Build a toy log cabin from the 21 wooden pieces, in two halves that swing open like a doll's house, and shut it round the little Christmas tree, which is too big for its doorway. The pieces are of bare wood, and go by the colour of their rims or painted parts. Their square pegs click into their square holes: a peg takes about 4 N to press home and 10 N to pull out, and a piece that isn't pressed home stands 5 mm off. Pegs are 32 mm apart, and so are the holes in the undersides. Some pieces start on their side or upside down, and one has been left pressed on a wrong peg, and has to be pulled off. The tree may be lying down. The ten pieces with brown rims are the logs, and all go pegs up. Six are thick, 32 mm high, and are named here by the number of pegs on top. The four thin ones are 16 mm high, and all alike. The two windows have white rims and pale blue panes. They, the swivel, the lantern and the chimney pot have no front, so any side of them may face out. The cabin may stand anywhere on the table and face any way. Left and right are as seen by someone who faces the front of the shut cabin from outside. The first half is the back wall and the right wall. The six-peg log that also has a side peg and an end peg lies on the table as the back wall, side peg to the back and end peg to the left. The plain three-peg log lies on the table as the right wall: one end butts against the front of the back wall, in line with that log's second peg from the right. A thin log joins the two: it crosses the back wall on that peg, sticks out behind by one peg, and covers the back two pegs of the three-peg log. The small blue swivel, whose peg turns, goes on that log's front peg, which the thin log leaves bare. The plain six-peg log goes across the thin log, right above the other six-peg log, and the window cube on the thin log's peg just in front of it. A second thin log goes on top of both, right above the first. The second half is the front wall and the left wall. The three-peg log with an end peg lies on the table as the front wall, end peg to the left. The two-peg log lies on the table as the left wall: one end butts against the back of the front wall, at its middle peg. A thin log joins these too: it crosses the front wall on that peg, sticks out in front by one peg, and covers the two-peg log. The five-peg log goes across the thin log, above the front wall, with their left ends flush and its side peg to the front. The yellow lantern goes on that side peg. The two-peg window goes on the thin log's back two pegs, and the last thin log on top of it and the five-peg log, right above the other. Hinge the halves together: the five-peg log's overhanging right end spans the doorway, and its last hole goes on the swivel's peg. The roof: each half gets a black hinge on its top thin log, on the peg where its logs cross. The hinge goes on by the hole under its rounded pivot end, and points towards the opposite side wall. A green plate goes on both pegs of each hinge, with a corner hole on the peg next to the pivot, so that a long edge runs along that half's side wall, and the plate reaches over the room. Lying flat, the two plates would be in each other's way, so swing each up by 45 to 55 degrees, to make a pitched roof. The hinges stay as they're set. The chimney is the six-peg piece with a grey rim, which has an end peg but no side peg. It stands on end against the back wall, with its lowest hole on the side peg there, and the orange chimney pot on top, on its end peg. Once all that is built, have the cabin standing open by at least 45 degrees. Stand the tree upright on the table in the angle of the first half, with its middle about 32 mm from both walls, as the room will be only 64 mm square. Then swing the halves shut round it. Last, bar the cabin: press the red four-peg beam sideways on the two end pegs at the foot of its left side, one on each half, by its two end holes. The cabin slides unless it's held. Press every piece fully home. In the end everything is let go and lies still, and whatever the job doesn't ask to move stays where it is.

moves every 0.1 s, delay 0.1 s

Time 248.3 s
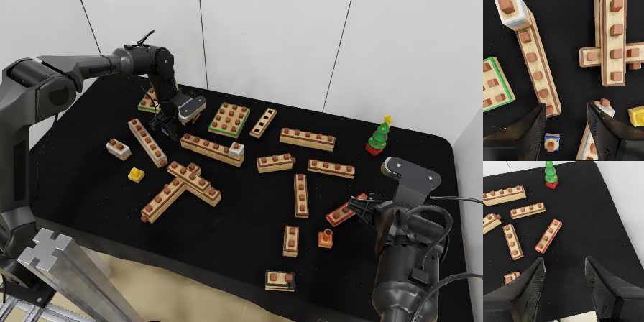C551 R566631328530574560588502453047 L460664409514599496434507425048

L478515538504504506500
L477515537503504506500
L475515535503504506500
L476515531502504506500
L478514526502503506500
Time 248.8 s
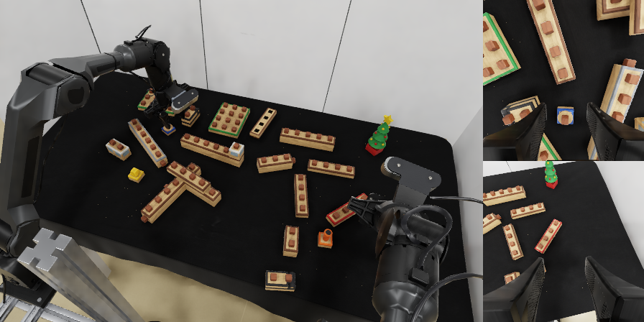C551 R566631328530574560588502453047 L451668424508600501430506428048

L482512522502503505500
L486510516501502504500
L490512510500502503500
L493515506499501503500
L495516504499501503500
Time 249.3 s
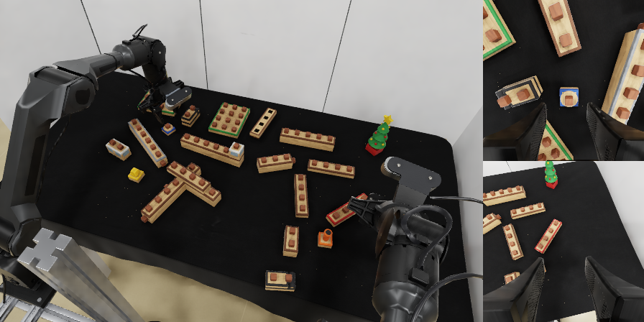C551 R566631328530574560588502453047 L446671430505600502429505430048

L496515503
L496514503
L496513504499501502500
L496514505
L496512505
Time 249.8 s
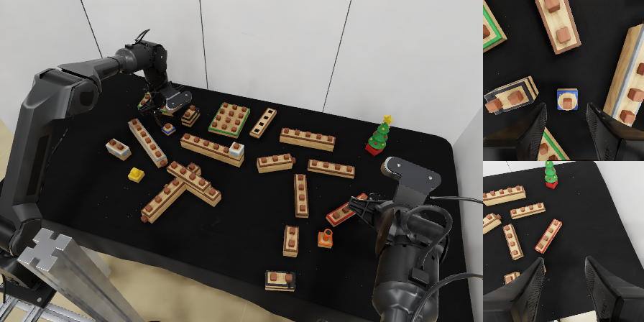C551 R566631328530574560588502453047 L446675431503600501429503430048

L497509503
L498506503
L498505503
L498505502
L498506502
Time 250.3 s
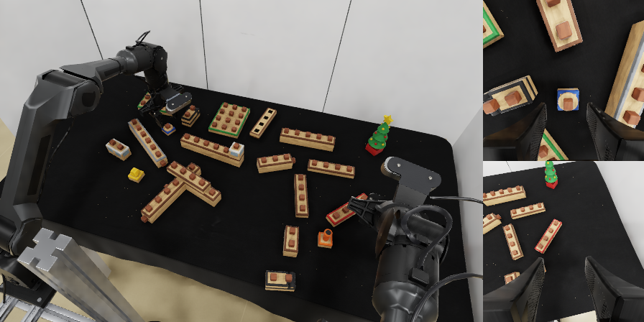C551 R566631328530574560588502453047 L445676431503600500429502430048

L498505502
L499503502
hold
hold
hold
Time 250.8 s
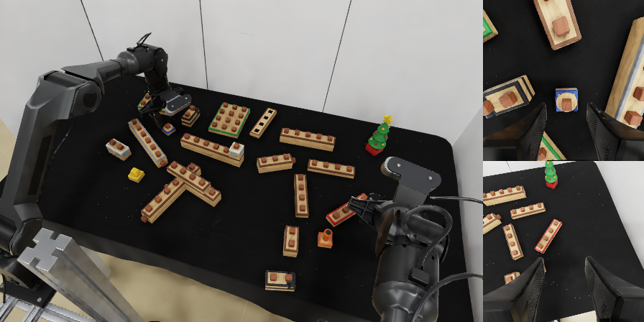C551 R566631328530574560588502453047 L445678431502600500428501430048

hold
L500506501
L499511501500499500500
L498514501500498500500
L498514500
L498513498
L498512497
L499512497
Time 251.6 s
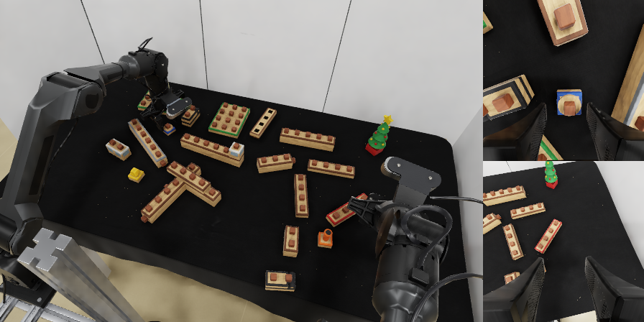C551 R566631328530574560588502453047 L444682432502600501428502430048

L499511497
L499510497
L499509496
L499506496
L498505497
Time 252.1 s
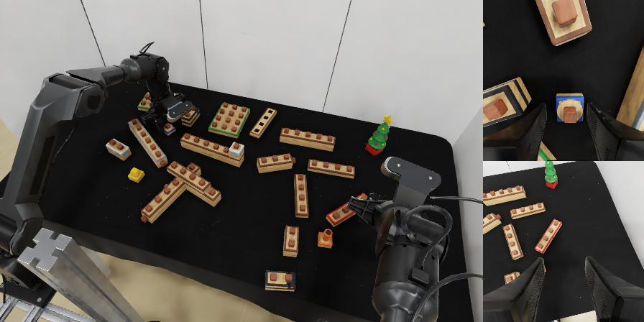C551 R566631328530574560588502453047 L444684432502600501428502430048

L499504497499499501460
L499504497499499501460
L499503497499499501467
L499503497499499500471
L499503497499499500471
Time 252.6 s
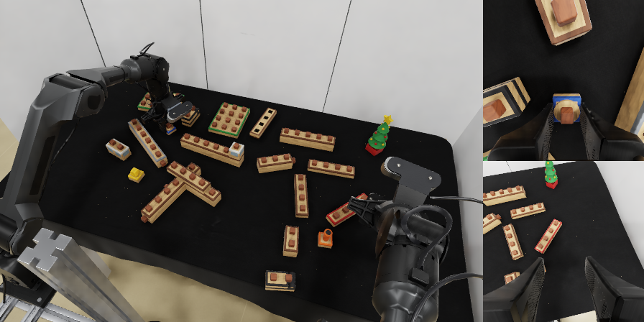C551 R566631328530574560588502453047 L444685432502600501429502430030

L499503497499499500471
L499503497
L499502497
L499502497
L499502498
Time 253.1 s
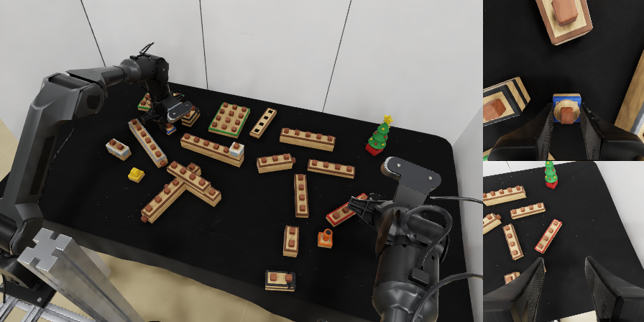C551 R566631328530574560588502453047 L444685432502600502429503429030

L499502498
L499502499
hold
L500502499
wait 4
L500489500
L500478500501500500490
L507462494
L516447490503500499490
L525445486505499498490
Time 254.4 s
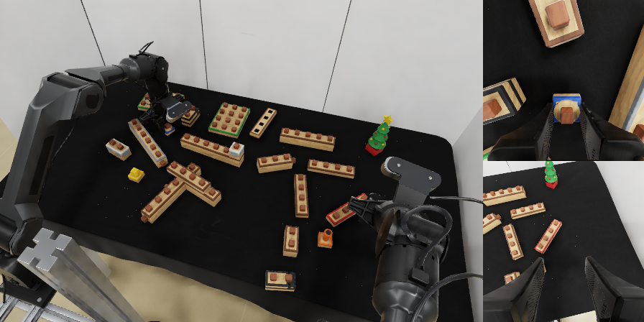C551 R566631328530574560588502453047 L444680430501600499431500428030

L534450481506499497490
L536459477505499497490
L534465474504499497490
L533466473503499497490
L532466473504499497490
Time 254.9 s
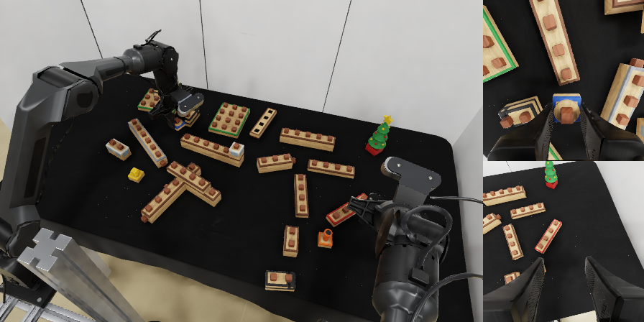C551 R566631328530574560588502453047 L456669420503600502432504426030

L532467471504499497490
L531469469503499497490
L531470468503499497490
L529474466503499497490
L527477464503499497490
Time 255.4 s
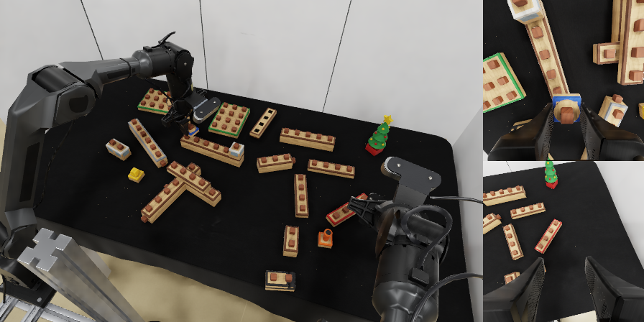C551 R566631328530574560588502453047 L469662405504600502434504425030

L527479464503498497490
L527482464503498497490
L527484464503498497490
L526486464502498497490
L524489464502499497490
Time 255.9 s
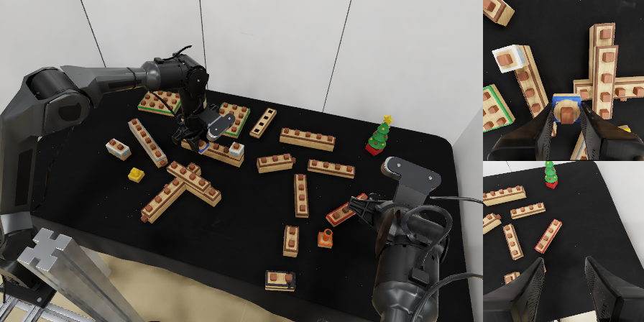C551 R566631328530574560588502453047 L476662390501600500437501423030

L522492463502499497490
L522494462502499497490
L520496463503498496490
L517497467503498496490
L515497473503499496490
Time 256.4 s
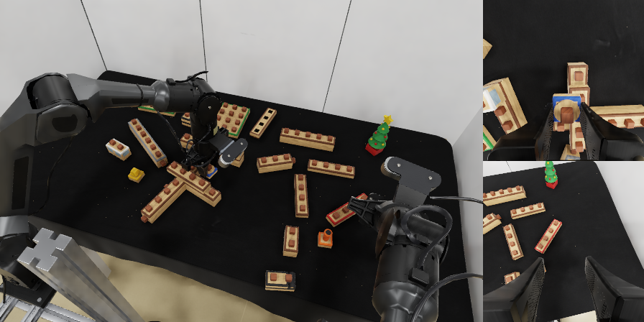C551 R566631328530574560588502453047 L481666372498600499439498421030

L514496479503500496490
L512492487503500496490
L510494494503500495490
L508496499503500495490
L508497501503501495490
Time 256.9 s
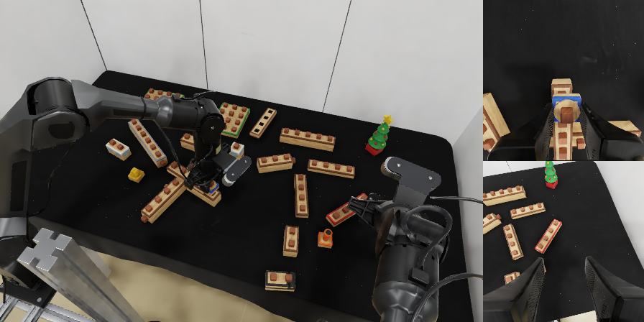C551 R566631328530574560588502453047 L481670366497600499440497420030

L508496502503501495490
L508496502503501495490
L508497502502501495490
L508498502502501496490
L508497503502501496490
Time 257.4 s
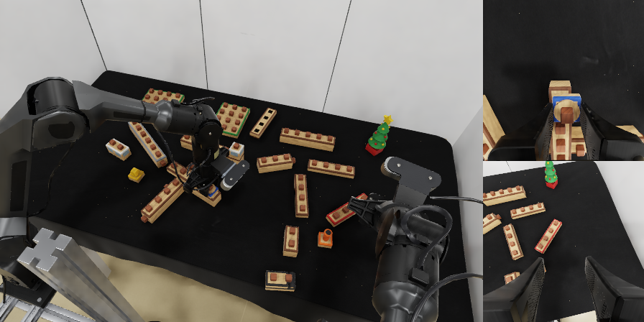C551 R566631328530574560588502453047 L481672366498600500440499420030

L508496503502501496490
L508494503502501496490
L508492503502501496490
L508491503502501496490
L508491503502501496490
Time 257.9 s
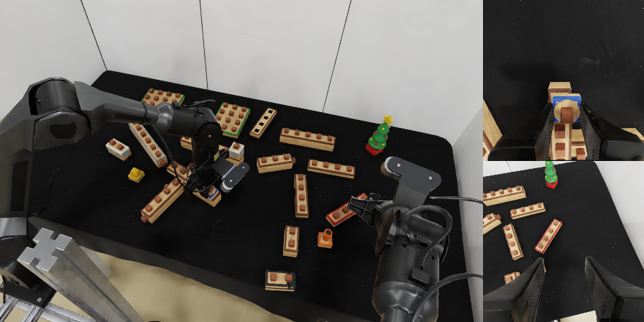C551 R566631328530574560588502453047 L481673366498600500440499420030

L508492503502501497490
L507492503502501497490
L505493502
L504494501
L503496500
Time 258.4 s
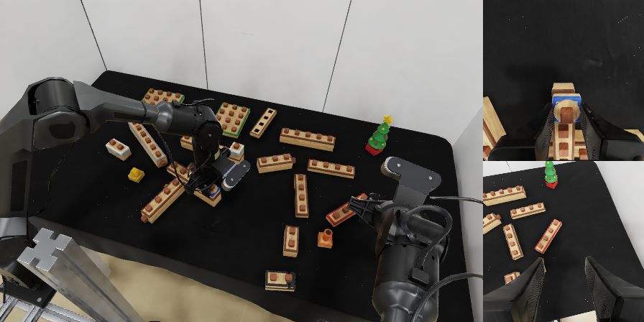C551 R566631328530574560588502453047 L482672367501600501440501420030

L502498500
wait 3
L500500501
L499501502501500502490
L498502502
L496504502
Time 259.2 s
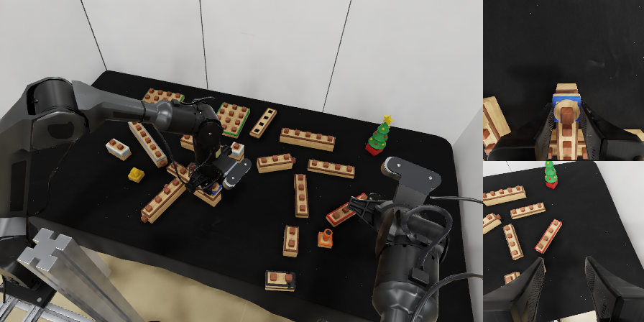C551 R566631328530574560588502453047 L483671368502600503439503421030

L496506501
L496507501
L495507500
L495507500
L495507500
L495507500
L495508500
L495507500
L496506501
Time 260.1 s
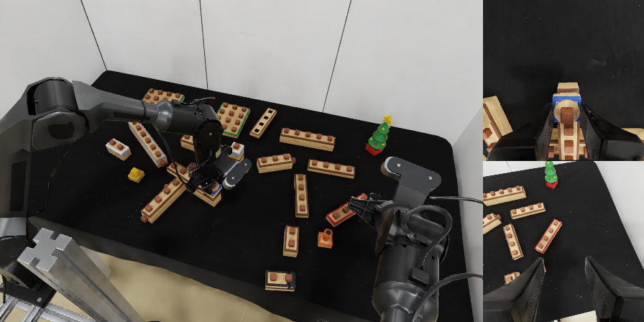C551 R566631328530574560588502453047 L483672368501600503439503421030

L497504501
L499503501
L499502500
hold
L500502500
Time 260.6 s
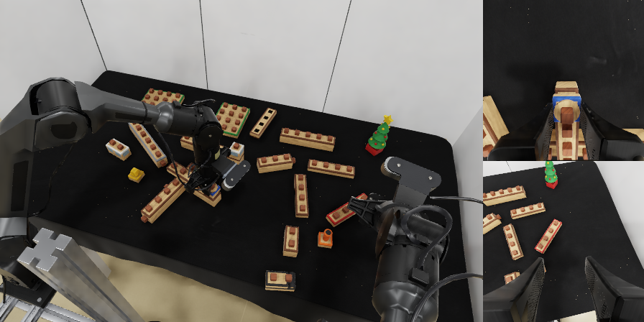C551 R566631328530574560588502453047 L482673368500600502439502420030

hold
L500502500
hold
hold
hold
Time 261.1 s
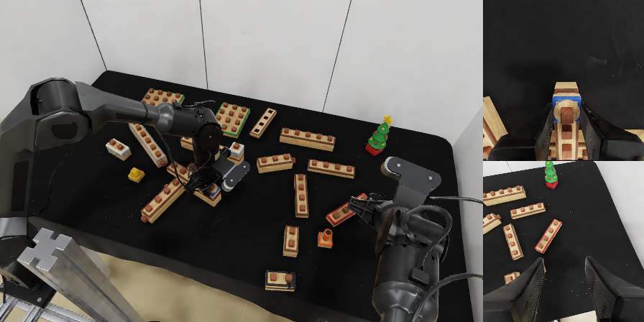C551 R566631328530574560588502453047 L482674368500600502439502421030

hold
L500502500
L500503500
L498508499499499501490
L496511498498499502490
L493516496498500504490
L490521494497500505490
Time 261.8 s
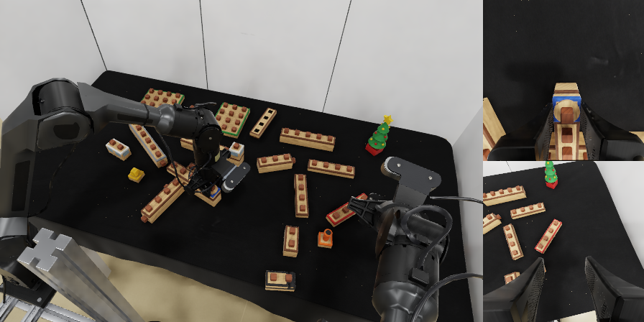C551 R566631328530574560588502453047 L482676368500600502439502421030

L486525493496500507490
L483526491496500508490
L484525491496500508490
L485524491496500507490
L486523492496500507490
L486523492496500507490
L492514495498500504490
L498505498499500501490
L500501499500500500490
L501497499500500499490
L501497499
L500498500
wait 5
L500499499500500500519
L500499499500500500519
L500499500500500500515
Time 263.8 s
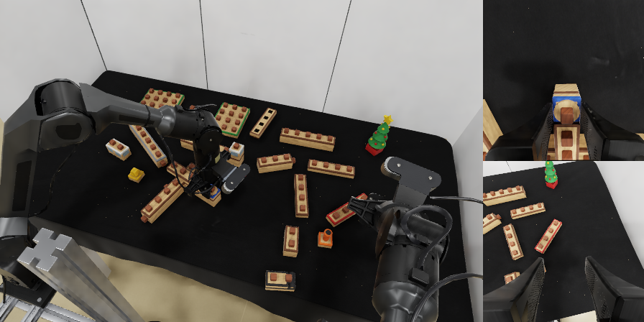C551 R566631328530574560588502453047 L481676368499600502439501420047

hold
L501498500
L501498500
hold
L502488500
L503478501
L507463503500497499500
L509452504500495498500
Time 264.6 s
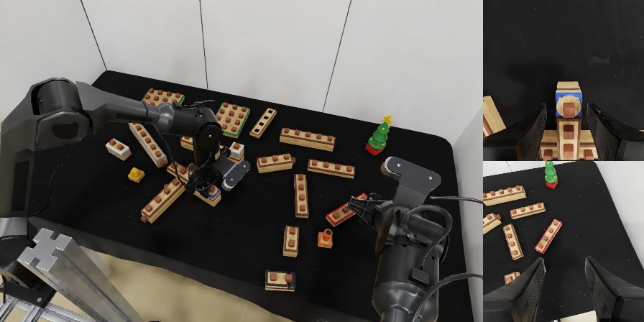C551 R566631328530574560588502453047 L483671369501600503440503420047

L518459509499489496500
L525471514498483495500
L530486518497479494500
L530499519496477494500
L529507520496477494500
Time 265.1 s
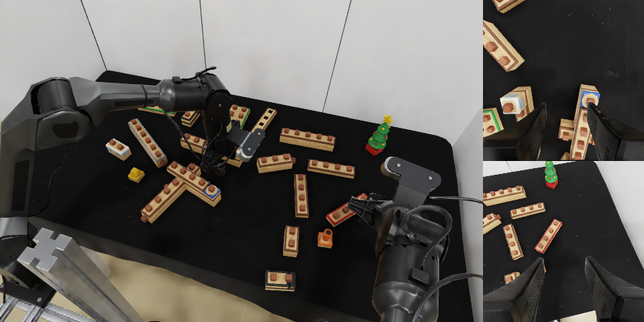C551 R566631328530574560588502453047 L494658376509599505458508410047

L529509521496477493500
L528509522495477493500
L528509522495477493500
L526509521495477492500
L525510521494477492500
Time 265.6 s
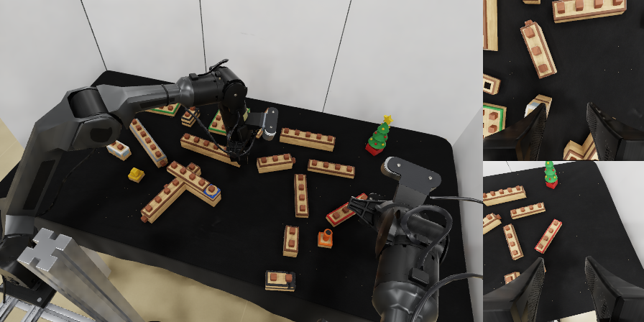C551 R566631328530574560588502453047 L505661387519598506489508401048

L522512519494480493500
L519514516495483494500
L515514512495486495500
L511511507496490497500
L508511503497494498500
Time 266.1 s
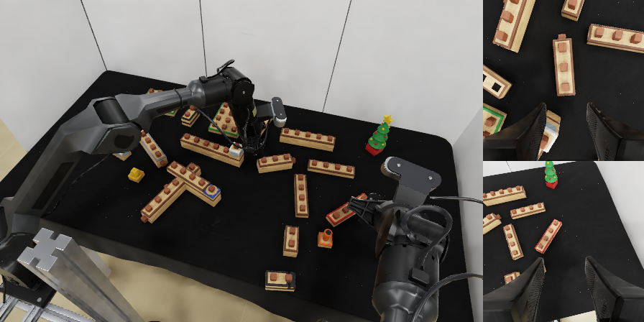C551 R566631328530574560588502453047 L512666394525597507513504401048

L506511501498497499500
L505512499
L505512499
L506512500
L507512500
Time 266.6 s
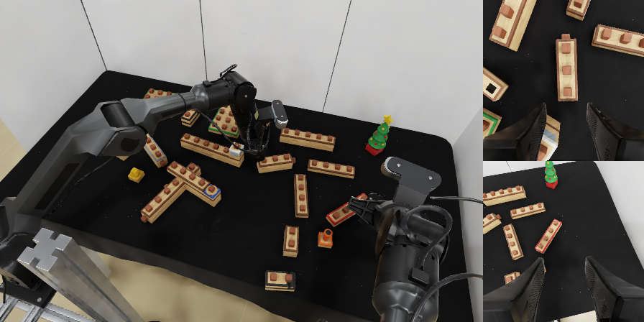C551 R566631328530574560588502453047 L513669394524597506514503401048

L507512500
L506508500
L506505500
L506502500
L505502499
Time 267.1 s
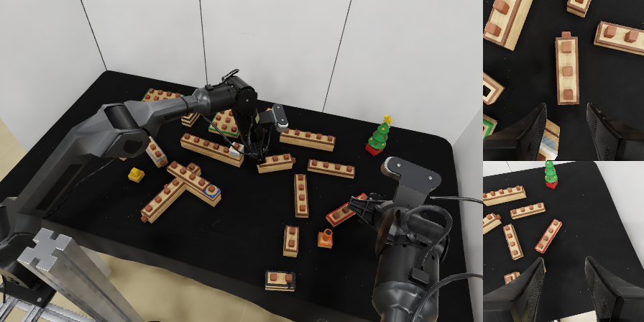C551 R566631328530574560588502453047 L513671394524597506514503401048

L505502499
L504503499
L503503499
L503502499
L502501499
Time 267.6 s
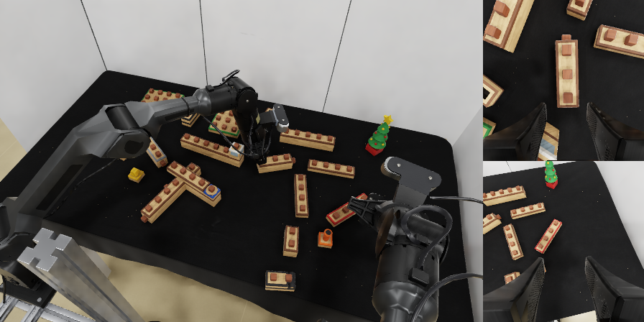C551 R566631328530574560588502453047 L514672394525597506515502401048

L501500499
hold
hold
L504507499
L506513498500499499500
L507517498
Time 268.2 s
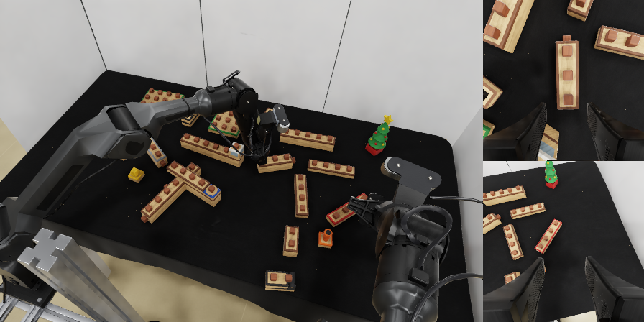C551 R566631328530574560588502453047 L515674395526596506516502401048

L506516497
L504515497
L504512497
L504509498
L504508499
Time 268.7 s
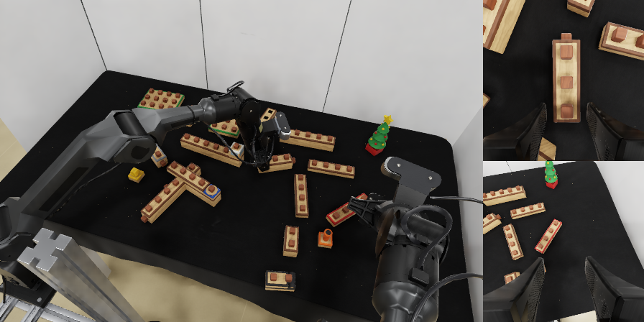C551 R566631328530574560588502453047 L517680394526596506517502401048

L503507499
L503507499
L503506499
L502504498
L501502498
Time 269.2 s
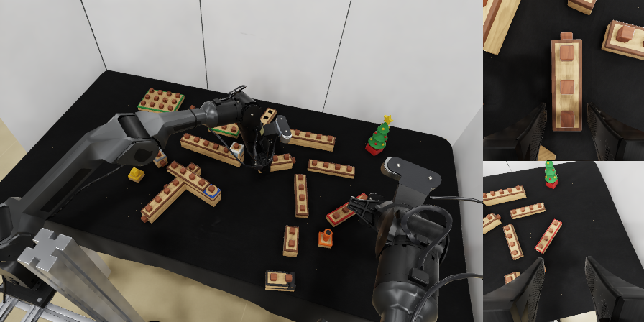C551 R566631328530574560588502453047 L517682394526596506517502401048

L501501498500501500460
L500501498500501500460
L500501498500501500468
L500501498500501501470
L500501498500501501470
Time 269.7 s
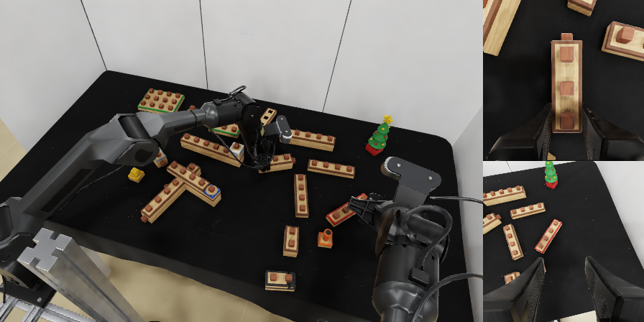C551 R566631328530574560588502453047 L518682394527596506517502401031

L500501498499501501470
hold
hold
hold
hold
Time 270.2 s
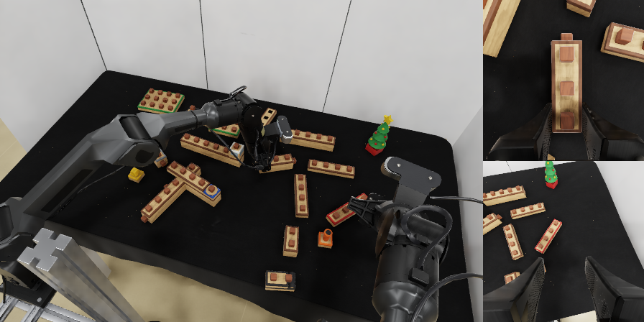C551 R566631328530574560588502453047 L518682394526596506516502401031

hold
L499489499500500500490
L500478500
L498464493501505499490
L497452488502509498490
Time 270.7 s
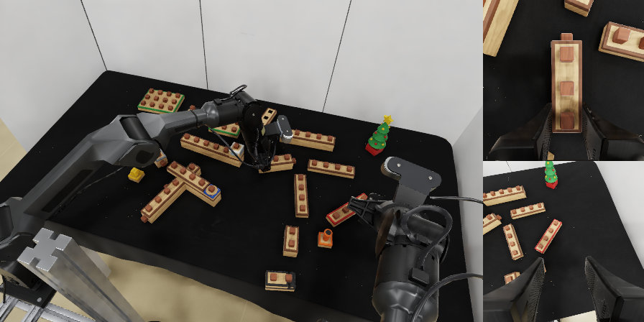C551 R566631328530574560588502453047 L517678392525597504513501401031

L495460479502516498490
L493473472502520499490
L488487467501523500490
L486494466501524499490
L484493467501524498490
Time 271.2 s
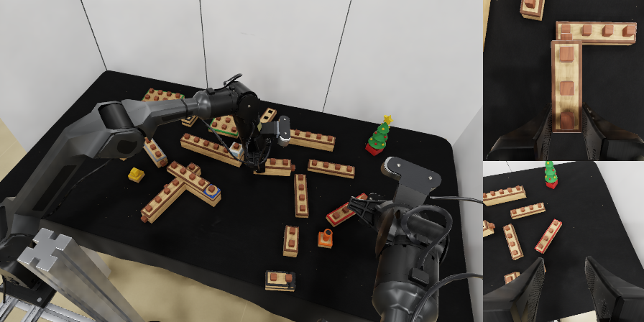C551 R566631328530574560588502453047 L512671380523597496487499401031

L482492467502524497490
L489491479502516496490
L487492479502515496490
L483494477502515496490
L484495480502514497490
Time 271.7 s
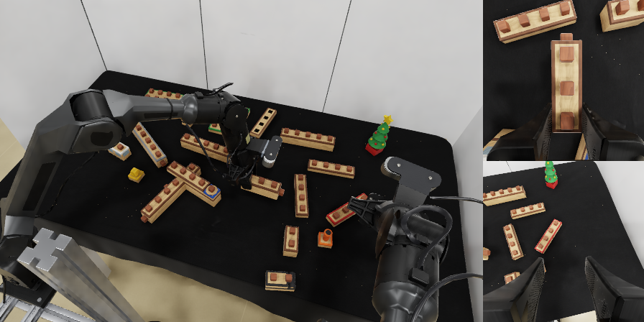C551 R566631328530574560588502453047 L504670368522597489460498408031

L484498479502514496490
L484501481502513496490
L483503482502512496490
L487502486502510497490
L494504493502506497490
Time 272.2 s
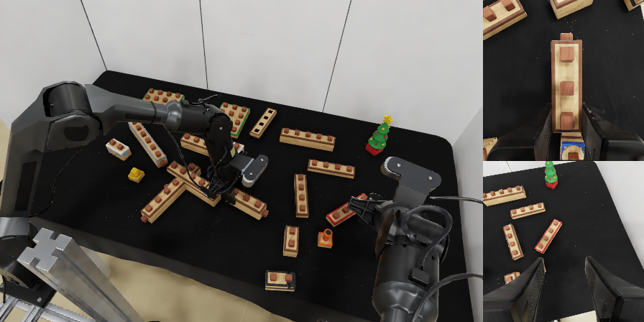C551 R566631328530574560588502453047 L496672359520597484443499418031

L499506498502502497490
L501508501502500497490
L501508502
L500508502
L500509501
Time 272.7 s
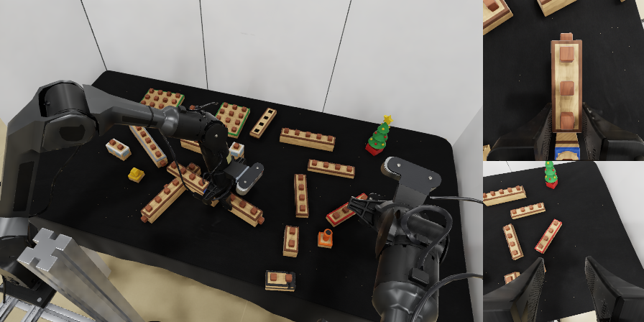C551 R566631328530574560588502453047 L496675358522596485440501420031

L499510501
L499511501
L499508501
L500505501
L500502502
